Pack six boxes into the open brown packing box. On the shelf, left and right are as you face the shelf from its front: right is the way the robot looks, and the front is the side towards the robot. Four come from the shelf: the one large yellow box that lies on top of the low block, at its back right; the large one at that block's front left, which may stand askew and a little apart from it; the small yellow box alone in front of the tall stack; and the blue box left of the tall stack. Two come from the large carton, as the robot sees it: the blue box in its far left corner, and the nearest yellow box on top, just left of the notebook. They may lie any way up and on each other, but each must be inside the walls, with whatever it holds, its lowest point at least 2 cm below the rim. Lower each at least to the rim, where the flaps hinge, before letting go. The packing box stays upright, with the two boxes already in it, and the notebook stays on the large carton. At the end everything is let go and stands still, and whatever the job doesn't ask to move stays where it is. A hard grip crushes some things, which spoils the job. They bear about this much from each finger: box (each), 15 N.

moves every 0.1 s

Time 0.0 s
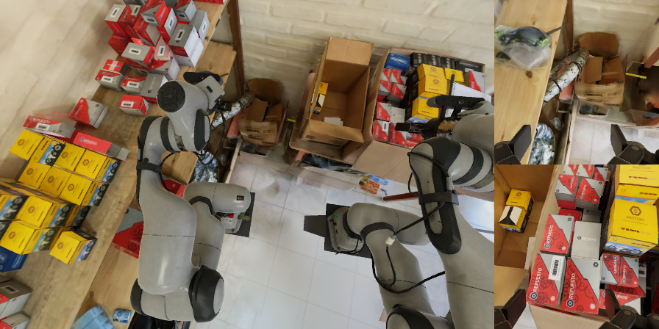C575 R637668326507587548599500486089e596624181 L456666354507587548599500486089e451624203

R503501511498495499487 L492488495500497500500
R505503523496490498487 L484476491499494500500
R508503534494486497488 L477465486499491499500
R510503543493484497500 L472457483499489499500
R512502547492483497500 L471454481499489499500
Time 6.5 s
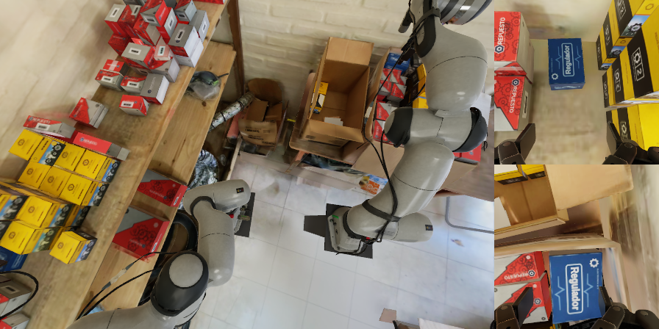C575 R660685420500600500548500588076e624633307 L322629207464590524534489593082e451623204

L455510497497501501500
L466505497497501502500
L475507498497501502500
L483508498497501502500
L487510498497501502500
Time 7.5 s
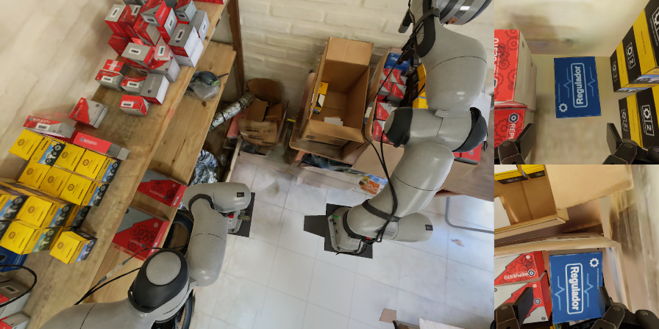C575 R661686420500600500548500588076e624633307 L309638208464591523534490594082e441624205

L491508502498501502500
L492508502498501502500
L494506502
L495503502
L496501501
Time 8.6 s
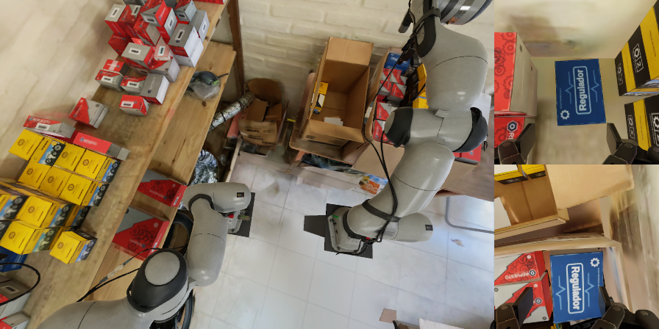C575 R660685419500600500548500588076e624632307 L306640208464591520534493594082e441624205

L500499502
hold
hold
hold
hold
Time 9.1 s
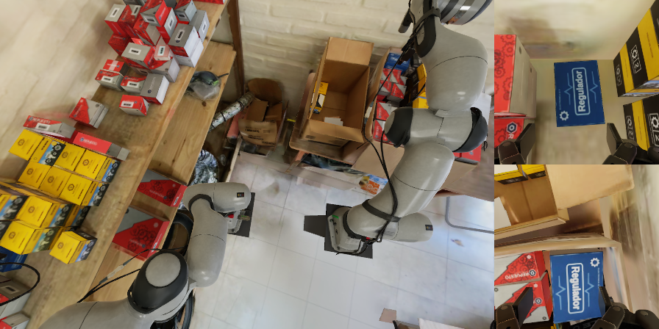C575 R660685419500600500548500588076e624632307 L306640209463590521535492593082e441625204

hold
hold
hold
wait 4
R503504505500501500500 L498505504495495500500
R506508509500503500500 L495509508490490500500
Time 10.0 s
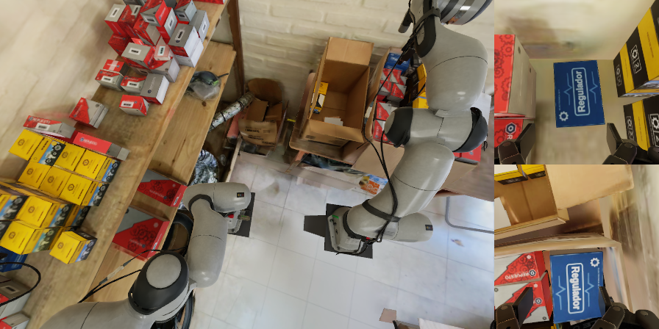C575 R660685419500600500548500587076e624632307 L306640209462590520534493594082e441625204

R506511509 L494513510491491500500
R506514509 L496516508493493500500
R505516509 L497519501495496499500
R505517509 L498520495497496499500
R504516508 L497520493497497499500
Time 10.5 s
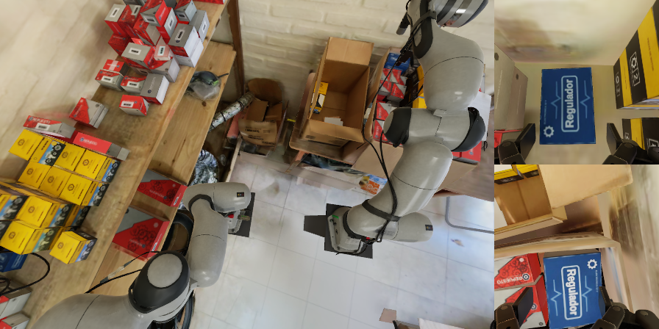C575 R661689420500600499550500587076e624634308 L303645214461591514530498595082e442625204

R504516506 L496519494498497499500
R503516505 L497515494498497499500
R502515504 L498511493498497500500
R500513504 L499507493498497500500
R499510503 L500505492499497500500
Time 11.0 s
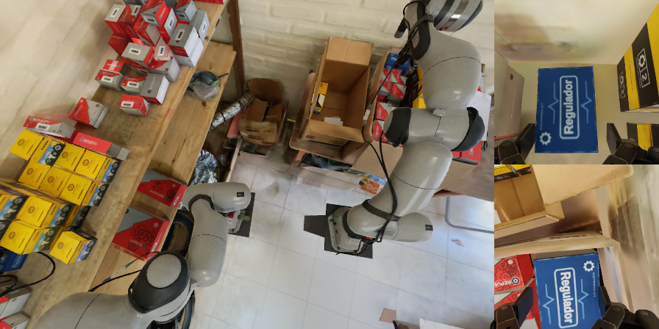C575 R662693421500600500551500586076e624634308 L302649215461591513530499595082e442625204

R499507503 L501505492499497499478
R499504503 L501505492499497499478
R499503503500499500488 L501505493499497499479
R499503503500499500488 L501504493
R499503503500499500489 L501505494
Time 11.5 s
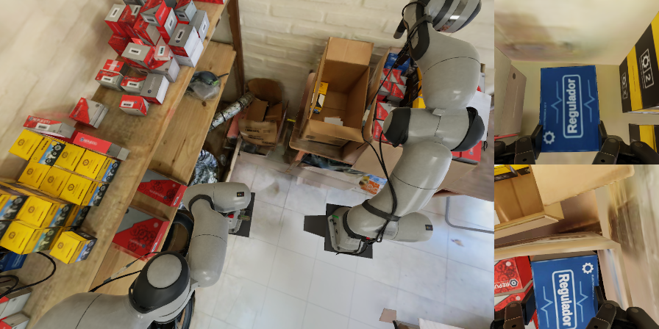C575 R662694421500600500551500586064e624634308 L302649214460591513529499596060e442625204

R499504502 L501505495
R499504502 L506503494
R499504502 L510501493
R499495501 L520500490
R499485500 L527499489
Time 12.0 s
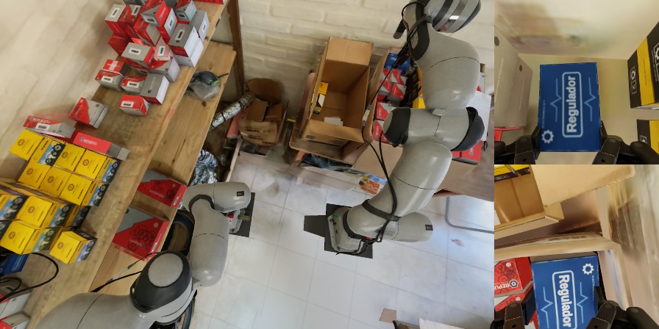C575 R662694421500600500550500586065e623633308 L303650211461591510526500596060e444625204

R498471495504499499500 L532497490
R497458490507499498500 L535496492
R498454486509499498500 L531494497502503500500
R489453472505498498500 L528493501502504501500
R482456461501496499500 L526493503503505501500
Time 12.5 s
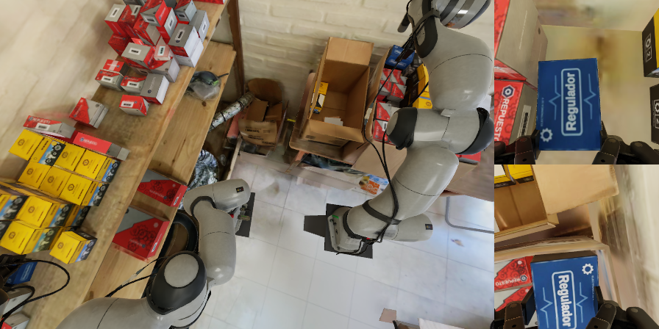C575 R660683421502600507549493587065e621626303 L313651204462592507523502597060e454624203

R480463459499495500500 L523492505503505501500
R475471458498494500500 L518492507504506502500
R473478456498493500500 L514492509504506502500
R474483457498493500500 L511492511505507502500
R470487457498493500500 L508492512505507502500
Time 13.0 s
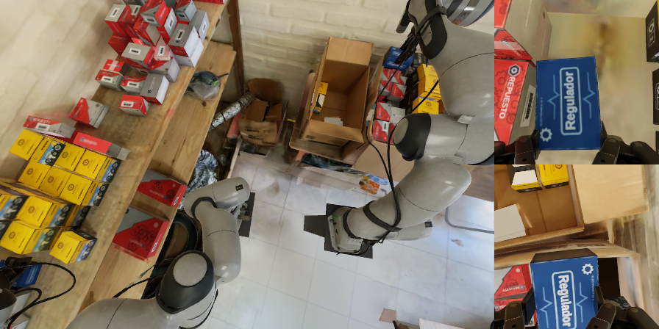C575 R649675410501600505544495589065e616614292 L318651202462592505522504598060e458623203

R468490456499493500500 L506492512505507502500
R470492459499493500500 L505492512505507502500
R469493458499493500500 L505493512505507502522
R468493457499494500500 L505493512505507502522
R471493459500495500500 L505493511505506502520
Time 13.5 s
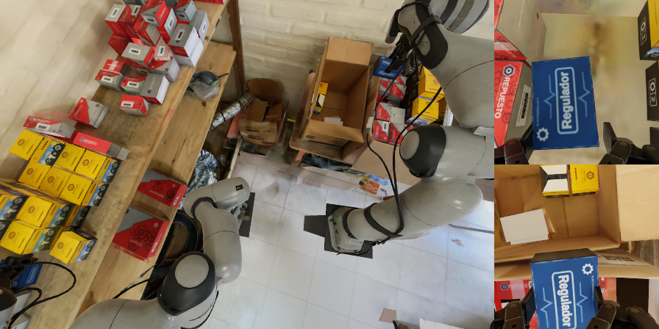C575 R636675399500600501537499593065e613606280 L319651204462592507525502597079e459624202

R470492459500495499500 L503495507504504502507
R471492460501495499500 L501498504503502501500
R472492462501496499500 L500500502
R481492470 L499501502
R486492473501499499500 L498500502
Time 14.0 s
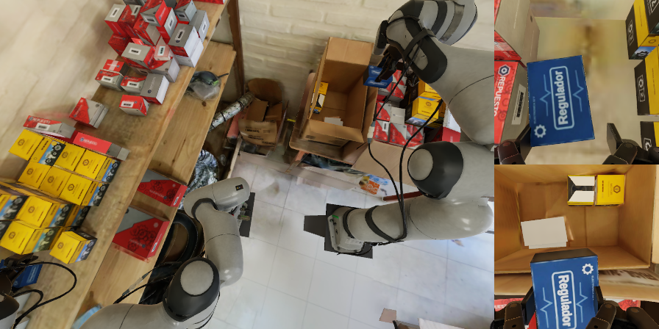C575 R624674389499600500530501595065e611601270 L320650205461591512528499596082e460627200

R490492476 L498500502
R491492479501499499500 L498500501
R491492481
R493492483
R495491485 L499499498
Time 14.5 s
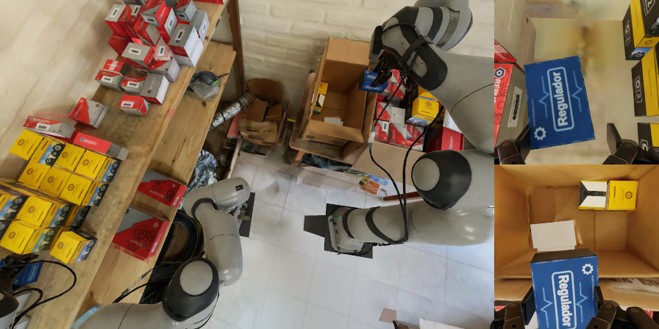C575 R620675384499600498527502596065e611600265 L320650206461591513529499596082e459627200

R496491486502500499500 L499499497
R497491486 L499499497
R497491487 L499499497
R498491488 L499499497
R500491490 L499499497
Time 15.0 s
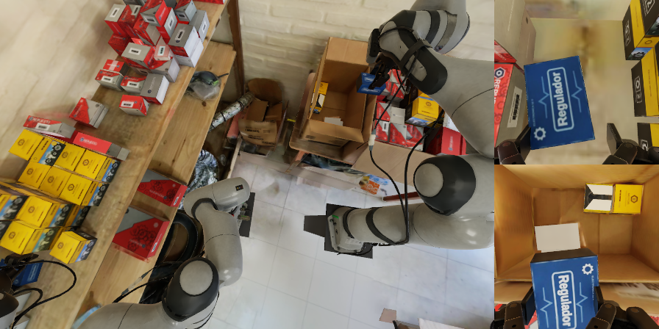C575 R617675381499600498526502597065e611599263 L320650206461591512529499596082e459627200

R502491492 L499499497
R504491493 L499500497
R504491494 L500501498
R503492494 L500501498
R502494495
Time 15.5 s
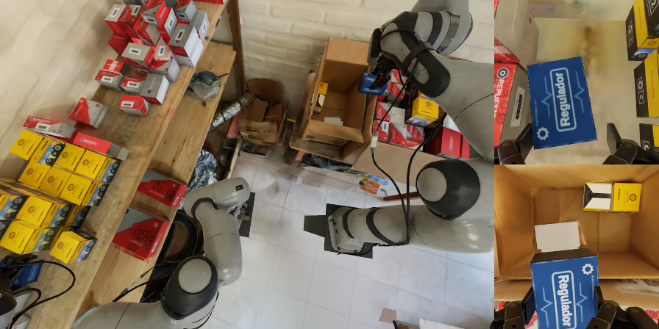C575 R617673380500600500527500596065e611598260 L319650205461592511527500596082e459626201

R501497497
hold
R500502501
R500502502
R500501502
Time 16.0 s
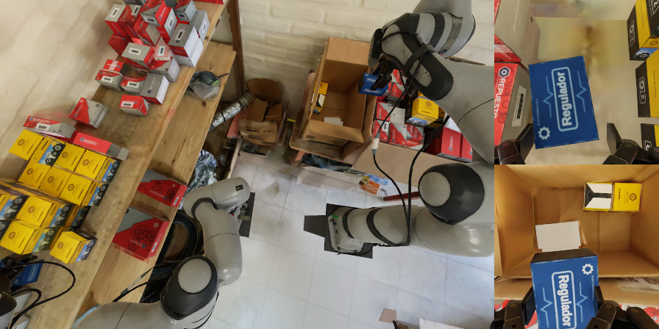C575 R617672379500600500527500596065e611598258 L319650205461592511527500596082e459626201

R501500503
R501500503
R501500503
R501500503
R501500503
R501500503
R489501494 L498500500499498496500
R476501486 L496501500498496492500
R467502479 L493500499498495489500
R464512473 L488499500496493487500
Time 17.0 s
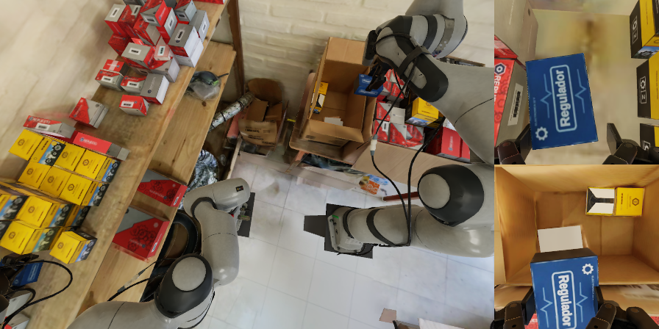C575 R612673378500600500528500596065e610598258 L319651206467594511525497597082e455624203

R467522468 L486497499495492485500
R474526468 L486496499495492486500
R485535473 L486494498495493486500
R494540479 L487493497495493486500
R499542484 L488494496495493487500
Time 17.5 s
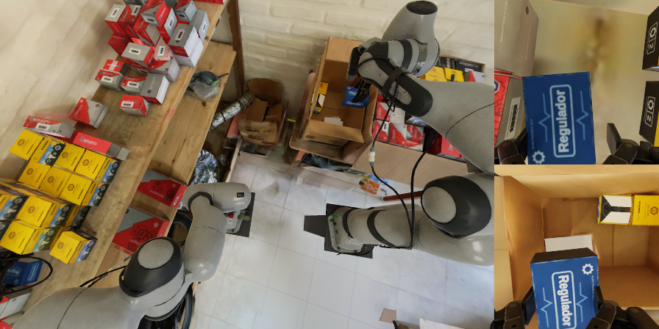C575 R604685372500600500527500596065e610597254 L315652207485599504517498599082e439619211

R501545486 L488494496497494490500
R503546488 L490495497498495493500
R504544491 L492495496499496496500
R504546493 L495496495499497498500
R504548495 L497497495
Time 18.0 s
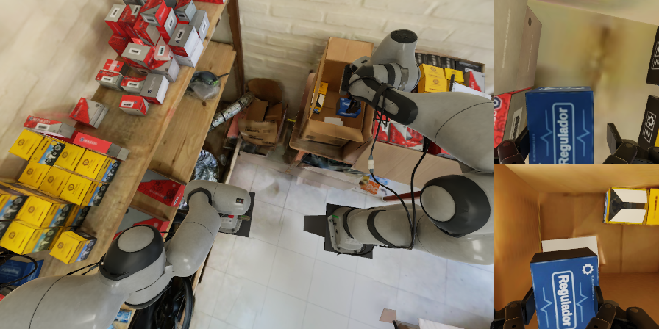C575 R603702369500600501527499596065e610597255 L312651207493600502513499599082e428619217

R504548497 L499498495
R503550497 L500499495
R503550498 L500499496
R503549498 L500499496
R503549497 L500499497499499499478
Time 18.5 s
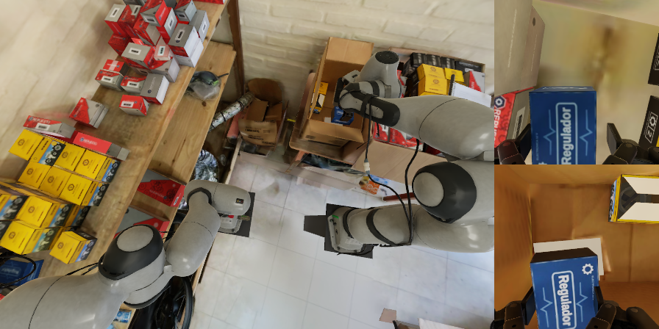C575 R604719369501600501527499596065e608599262 L312650206493600502512499599081e428619217

R502549497 L500499498499499499478
R502548497 L499500499499499500479
R501549497
R501550497
R500548497
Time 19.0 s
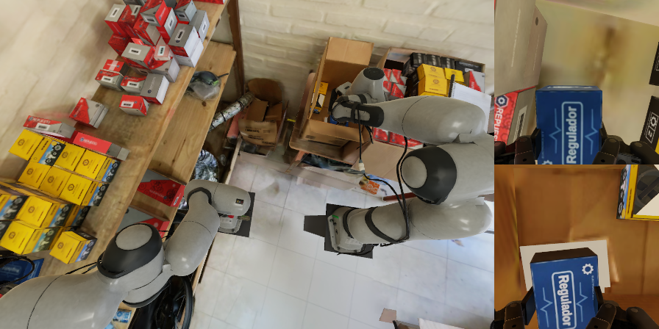C575 R605737369503600501527498596065e607602271 L312650206494600501511499599060e427619217

R499544497499500503500
R498540497499500503500
R498531497499500503500
R497523497499500504500
R497513497499500504500 L500489500
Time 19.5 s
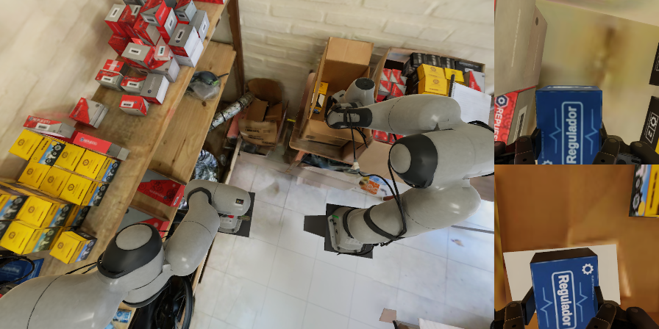C575 R605750369503600500527499596065e605606280 L312650206494600501511499599060e427618218

R497506497499500504500 L501477501
R498503498500500504500 L509464500
R498503498500500504500 L518455499
R498503498500500503500 L525451498
R498503497499499503500 L532452499
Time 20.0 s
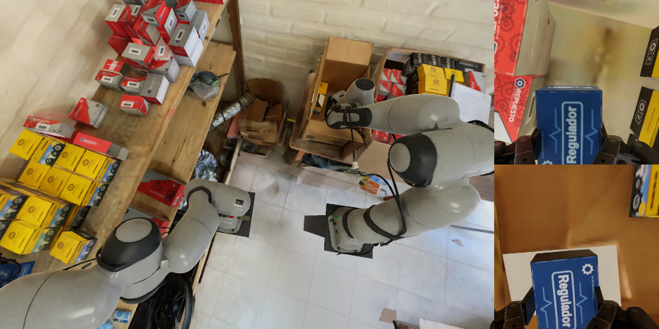C575 R605750369502600500528499596065e605606280 L315640206493600499508502600060e427616221

R499503497 L537455501502503500500
R499503497 L540460501503504500500
R499503497 L544466502503504500500
R499503497 L547471503503504500500
R499502497 L549476504502504500500
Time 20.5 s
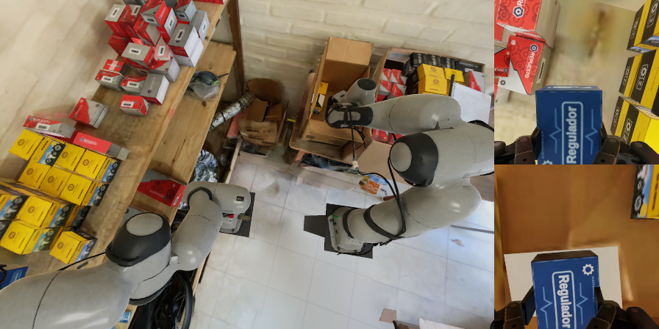C575 R605751369500600500527500596065e606606280 L329626205493600499508501600060e435612223

R499502498 L551481506502505499500
R500501498 L552485509501505499500
L551487510501505499500
L550489516501504499500
L548491522502504499500
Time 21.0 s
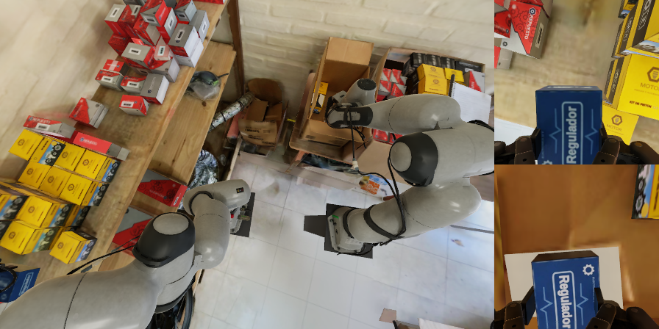C575 R604751369500600500527500596065e606606280 L346619207493600498509503600060e449608222

L546493527503503500500
L543496533504503500500
L541498538505503501500
L540499540505503501500
L538500543506503502500
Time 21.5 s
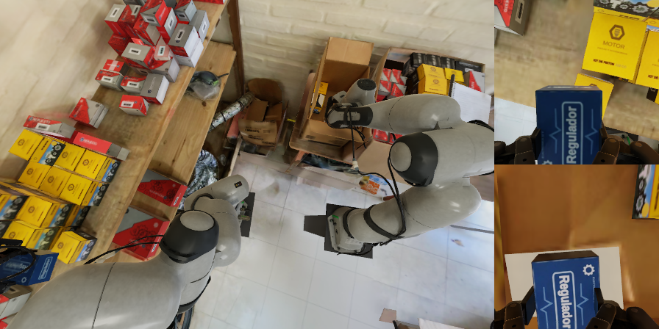C575 R604751369500600500527500596065e606606280 L359616218495600496509505599060e461607223

L536500545506502502500
L535501545506502502500
L533501547505503502500
L531501547505503501500
L528501545505503501500
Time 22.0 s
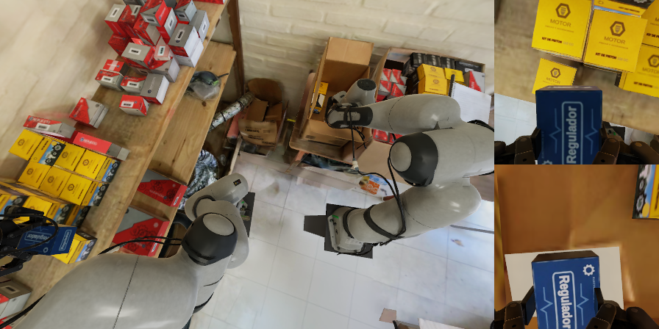C575 R604751369500600500527500596065e606606280 L368616234494600497510504599060e468608222

L523501534505502501500
L521501528504502501500
L520500524505502501500
L519500523505502501500
L518499521505502501500
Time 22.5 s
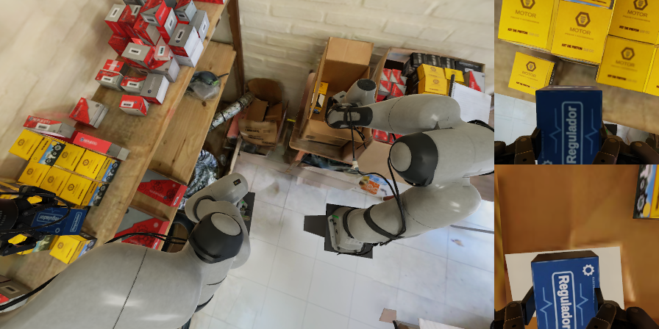C575 R604751369500600500527500596065e606606280 L372616244494600497510504599060e470608223

L517499518505502501500
L516499515505502501500
L516499513505502501500
L515499512505502501500
L515499512504502501500
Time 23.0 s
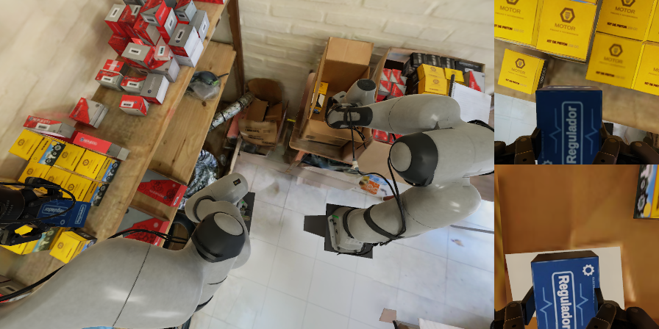C575 R604751368500600500527500596065e606606280 L373616249494600497510504599060e470608223

L515498512504502501500
L514498510504502501500
L513498507505502501500
L512499505505501501500
L511499503505501501500
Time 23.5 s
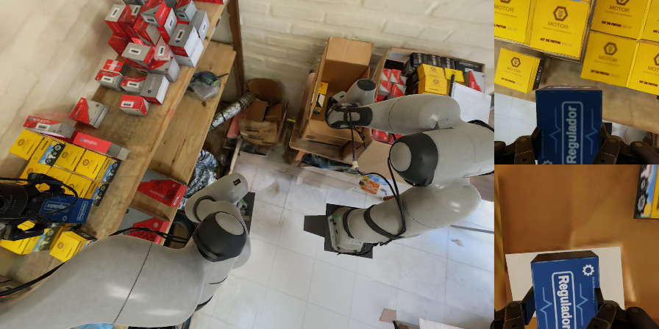C575 R604751368500600499527500596065e606606280 L374616250494600497510504599060e471608223

L511499503505502501500
L511499504505502501500
L510499503504502501500
L507499501503501501500
L504500501
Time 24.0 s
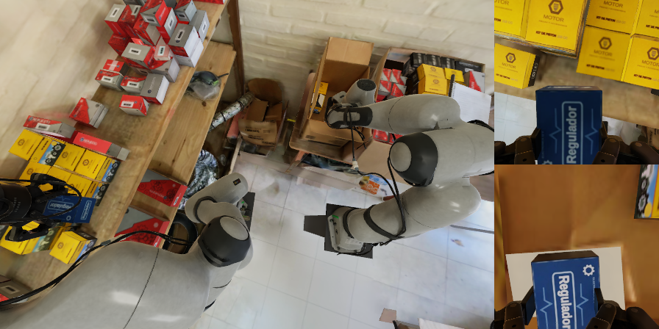C575 R604751368500600499527501596065e606606280 L377616251493600501512500599060e473609221

hold
L498501502
L497500502
L496499502
L497499501
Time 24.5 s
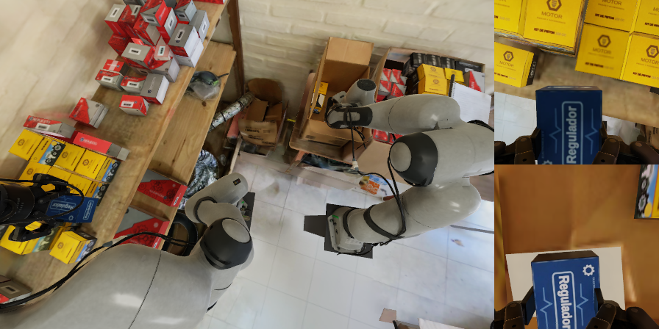C575 R604751368500600499527501596065e606606280 L378616251493600502512499599060e473610220

L497498500
L497498500
L497498500
L498499500
L498499500
L498498500
L498498499
L499498499
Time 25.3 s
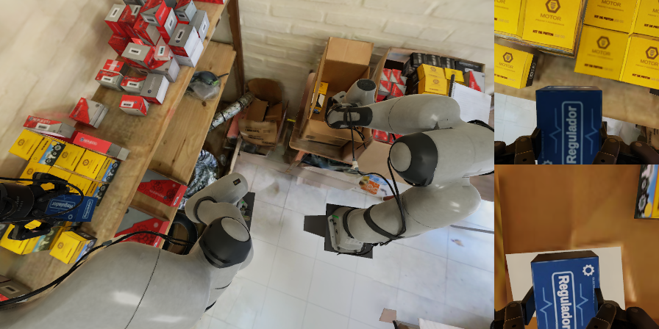C575 R604751368500600499527501596065e606606280 L377616252493600501512500599060e473610221

L499498498
L500499498
hold
hold
hold
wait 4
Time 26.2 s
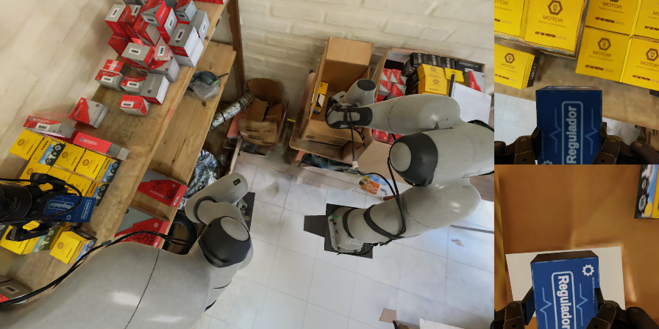C575 R604751368500600499527501596065e606606280 L377616251493600501511499599060e473609221

R500499501501501500524 L503501514
R500499501501501500524 L506501529
R500499501501501500523 L508501543
R499484501501500500510 L509502550499501501500
R499469501 L508503552
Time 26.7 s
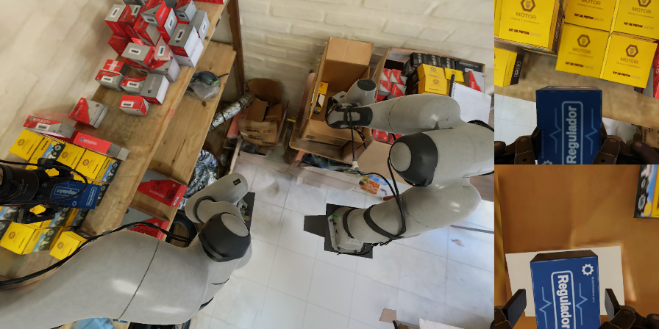C575 R605751368500600499527500596088e606606280 L379615262494600501512499599060e472608224

R499455501 L507504552
R499456499 L505504538
R500451498 L506504537501500501500
R501450496 L508503539
R502447496 L510503544501501501500
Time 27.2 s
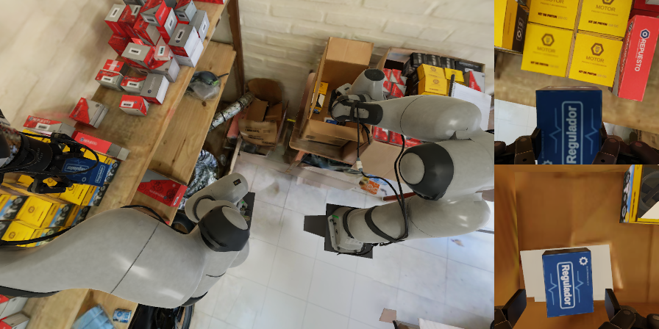C575 R603736369499600500527501596089e607602272 L381616277495600500513500599060e471606227

R503456497 L508503536
R504455497 L510503538
R505454497 L511502539
R505449498 L514502544
R505458499 L512502535
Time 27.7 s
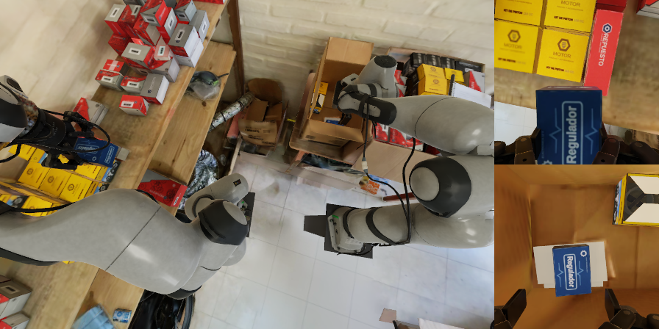C575 R603721369498600500527501596089e608599263 L385616290495600500515501599060e469604231

R505455499 L514502535
R505454498 L516502536502500501500
R506449498 L520502541
R505457498 L516502533
R505455498500504497500 L518502533501500502500
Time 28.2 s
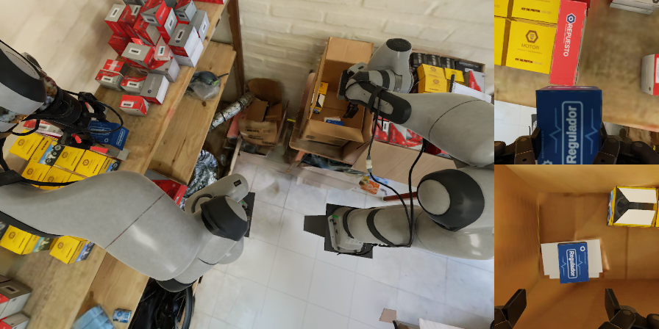C575 R603706369498600500527501596089e609597256 L391616303495600500515501599060e469602234

R506454498500507497500 L521502534
R506450498500509497500 L525502537501500501500
R505458499500507497500 L521502530
R508457498501510497500 L523503530
R510455497500512497500 L526502532502500501500
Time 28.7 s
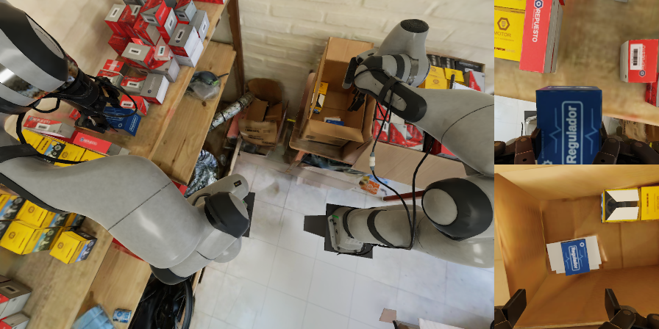C575 R603692369497600499537502593089e610597252 L399616314495600500516501599060e469601237

R513451497500515497500 L530502535
R523453495500516497500 L535502536
R533458493501517497500 L538503535501500501500
R541465490501517497500 L538503533
R547474487500516497500 L539506530501500501500
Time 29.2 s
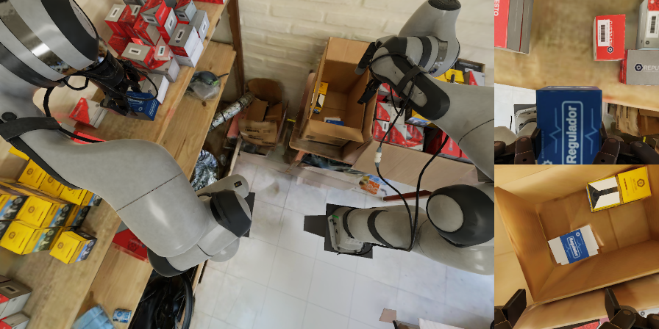C575 R610678367497600500555502583089e611596248 L412616326495600500518501598060e469601239

R549480485500516497500 L540508528
R550484485500515497500 L541509526502500501500
R550485485500515496500 L543511524
R550485484500515496500 L544512521
R549485483500514497500 L545513519502500501500
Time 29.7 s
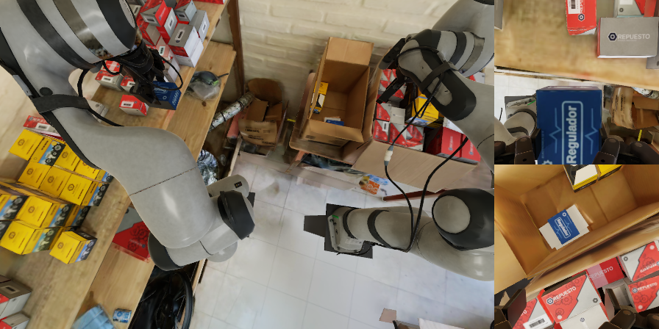C575 R627674363497600500570502571089e613596244 L428619336495600499519502598060e470600240

R549485483500514497500 L546514515
R550484483500515497500 L546515513
R549484484500515497500 L547515510502500501500
R549484484500515497500 L547515507
R549484484500515497500 L548515505503500501500
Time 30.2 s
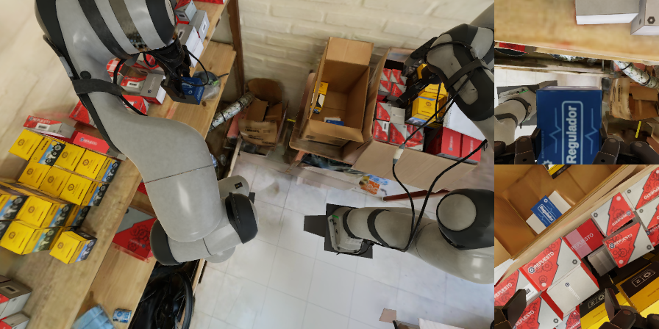C575 R644670358497600500582502558089e615596242 L445623343496600498521503598060e472601240

R549484483499514497500 L548515504503499501500
R542486485499515497495 L548515502504499502500
R536488488499516496495 L547515502504499502500
R530491490499516496495 L547515502504499502500
R523493493499517496500 L546515501503499501500
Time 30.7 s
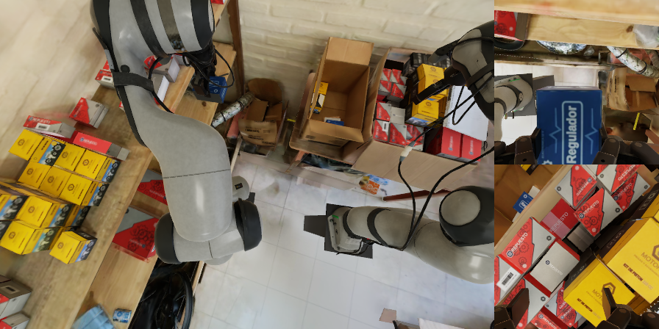C575 R657668354497600501591502541084e616596242 L463628346495600498522503597060e474601239

R518494494499517497500 L546515502503499501500
R516495495499517497500 L545515502503499501500
R515495496499518497500 L546515503503499501500
R515496497498518497500 L546515504503499501500
R514496497498518497500 L545515505503499501500
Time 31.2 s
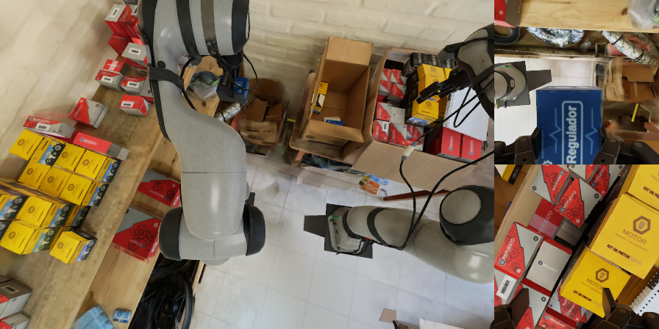C575 R660668353497600501598502520084e616596241 L481632349495600499524502597060e476602239

R514496497499518497500 L545515506503499500500
R515497498499518497500 L545515507
R515497498499518497500 L545515508
R515498499499518497500 L545515509
R514498499499518497500 L546515510501499500500
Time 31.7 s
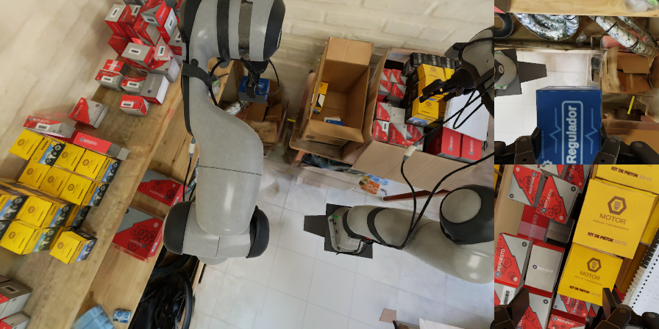C575 R663668352498600501600502498084e616596241 L498637351495600501524501597060e478602240

R514499500499518497500 L547513510
R513500501499518498500 L548512511
R513501501499518498500 L548510511501500499500
R513502502499517498500 L548509512
R515511503499514498500 L548509512
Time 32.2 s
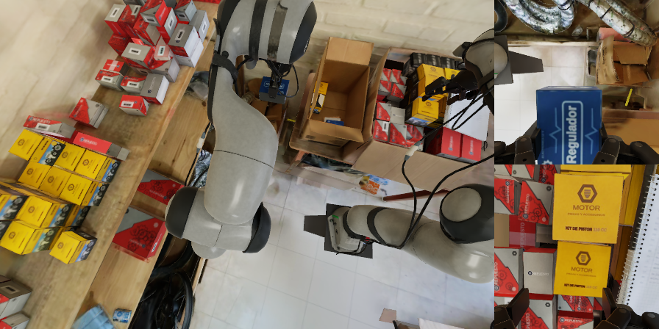C575 R665668350498600501597502476084e616596242 L515643354494600501526501597060e479601245

R516520504499511498500 L549509512
R518528505499508498500 L549509511
R514524504500505498500 L549509512500500499500
R510516504500503498500 L547509513
R507507503501502498500 L545509514
